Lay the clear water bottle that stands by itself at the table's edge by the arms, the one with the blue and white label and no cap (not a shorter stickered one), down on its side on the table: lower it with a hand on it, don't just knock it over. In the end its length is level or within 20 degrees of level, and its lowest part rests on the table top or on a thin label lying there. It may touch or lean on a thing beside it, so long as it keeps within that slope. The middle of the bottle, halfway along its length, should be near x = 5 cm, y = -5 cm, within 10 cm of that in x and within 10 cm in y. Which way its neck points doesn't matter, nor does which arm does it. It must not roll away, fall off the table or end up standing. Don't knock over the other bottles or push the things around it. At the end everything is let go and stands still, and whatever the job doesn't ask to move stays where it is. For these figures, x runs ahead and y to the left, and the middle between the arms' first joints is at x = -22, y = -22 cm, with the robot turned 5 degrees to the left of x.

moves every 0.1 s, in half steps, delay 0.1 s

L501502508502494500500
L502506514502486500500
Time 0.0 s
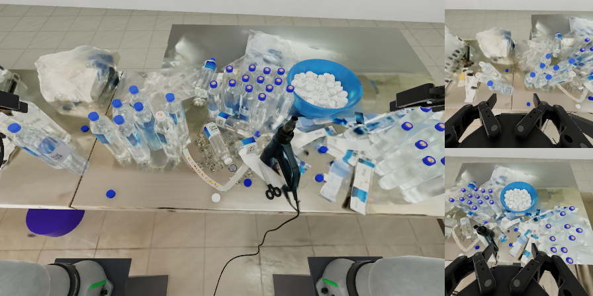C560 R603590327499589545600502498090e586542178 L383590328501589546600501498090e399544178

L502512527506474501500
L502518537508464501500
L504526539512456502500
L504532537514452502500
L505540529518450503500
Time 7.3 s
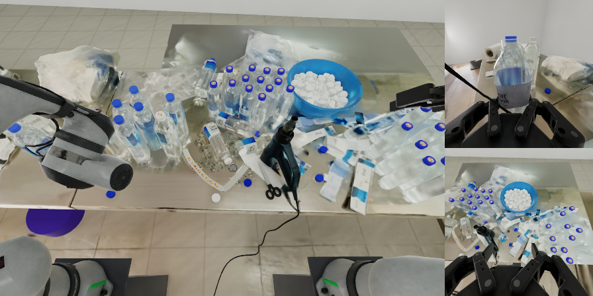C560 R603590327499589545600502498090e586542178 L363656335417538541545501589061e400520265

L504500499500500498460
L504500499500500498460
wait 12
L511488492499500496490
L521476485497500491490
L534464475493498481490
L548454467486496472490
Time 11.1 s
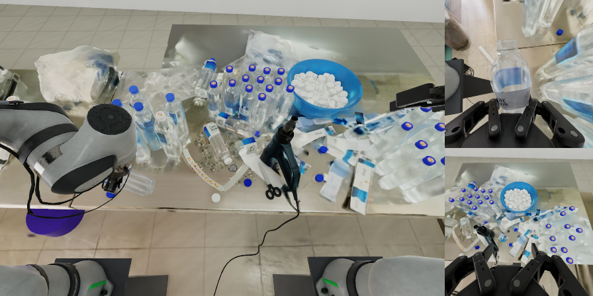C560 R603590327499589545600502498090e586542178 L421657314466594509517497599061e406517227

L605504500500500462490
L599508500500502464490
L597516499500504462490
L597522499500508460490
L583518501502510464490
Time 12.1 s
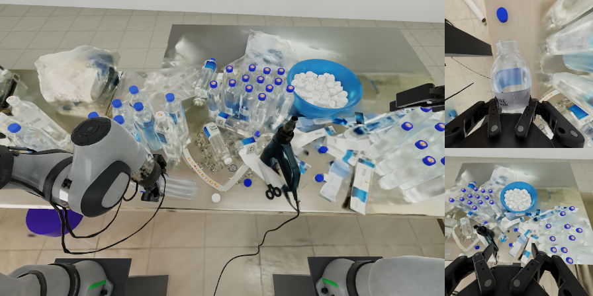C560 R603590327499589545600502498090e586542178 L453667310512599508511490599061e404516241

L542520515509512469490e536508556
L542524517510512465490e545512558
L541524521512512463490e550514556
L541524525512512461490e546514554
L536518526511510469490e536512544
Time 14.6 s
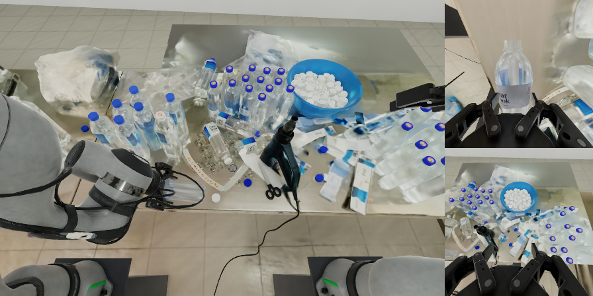C560 R603590327499589545600502498090e586542178 L459678310538592510511484598086e415519257

L505452505
L505412505
L504374501505502497500
L501352494507502495500
L494342487509502491500
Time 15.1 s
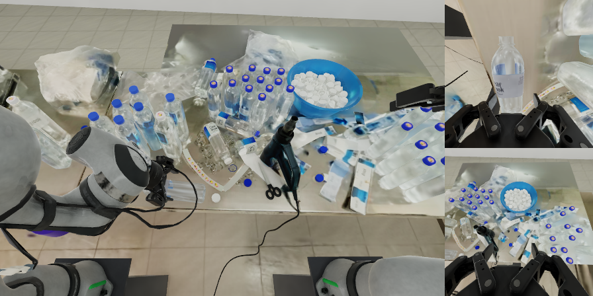C560 R603590327499589545600502498090e586542178 L461671312535593507512488599090e410518252

L487358482510502489500
L483378481507504491500
L480420483507504495500
L484454487507504497500
L489480490506504499500
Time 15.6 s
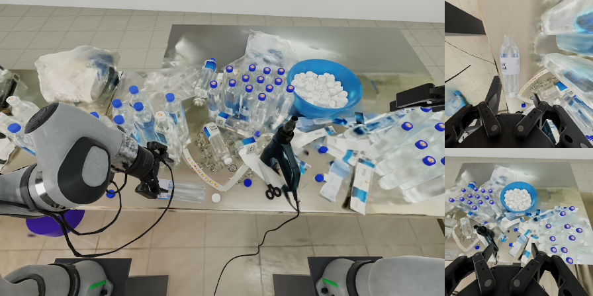C560 R603590327499589545600502498090e586542178 L461650312539592509510486598090e391517230

L491492493
L495492495
L496490497
L496488499
L496488499
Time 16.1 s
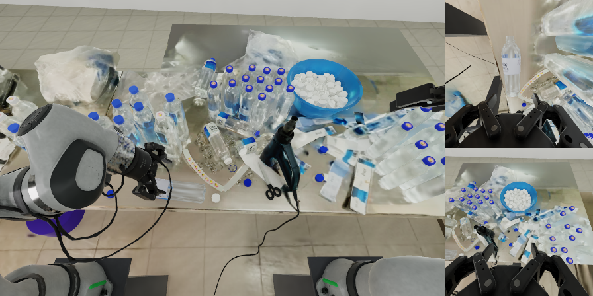C560 R603590327499589545600502498090e586542178 L460650310539592510511485598090e389517227

L496490499
L496494497
L498496498
hold
hold
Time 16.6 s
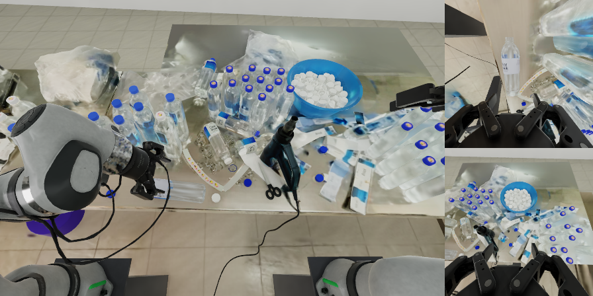C560 R603590327499589545600502498090e586542178 L459648310539591511511483598090e388518224

hold
hold
hold
hold
hold
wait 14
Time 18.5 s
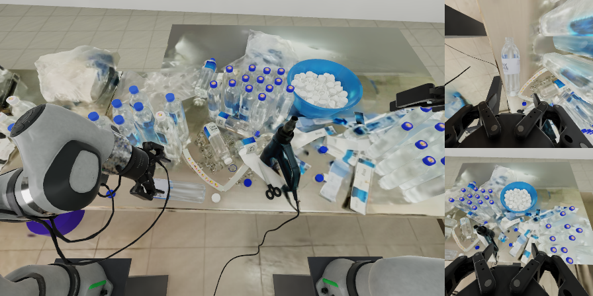C560 R603590327499589545600502498090e586542178 L459648310539591511512483598090e388518224

hold
hold
hold
hold
hold
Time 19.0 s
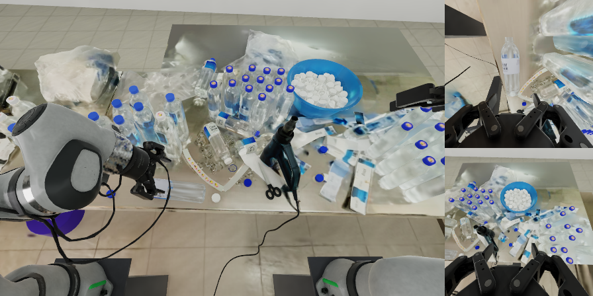C560 R603590327499589545600502498090e586542178 L459648310539591511512483598090e388518225

done
